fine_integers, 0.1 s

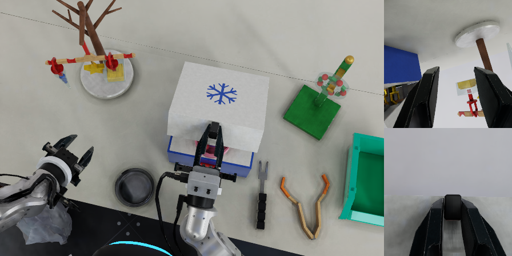R 312 -48 200, 97 -2 25, -2 -100 1, 14. L 269 201 112, 75 -15 -65, 39 89 24, 35. Camera 74 -52 946, 30 6 -95, 18 -98 0
31198,-4778,19985,19057,-45,24622,1409,26935,20107,11190,5919,21994,652,3485

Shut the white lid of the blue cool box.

28911,-4711,17232,20627,-32,23315,0,26934,20106,11189,5916,22008,646,3487
